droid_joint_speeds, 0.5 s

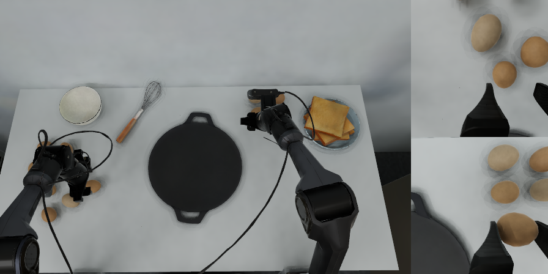R joints 12 117 -85 -8 41 18, 470 -217 69, 35 -1 -94, -2 -100 0, 50. L joints 2 97 -57 0 54 -96, 291 307 70, -1 0 -100, 99 11 -1, 59. Camera 67 -48 985, 36 1 -93, -2 -100 -1

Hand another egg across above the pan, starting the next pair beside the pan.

[0.00, 0.14, 0.12, -0.05, -0.26, 0.06, 0.53, 0.01, 0.18, 0.14, 0.00, -0.32, 0.18, 0.46]
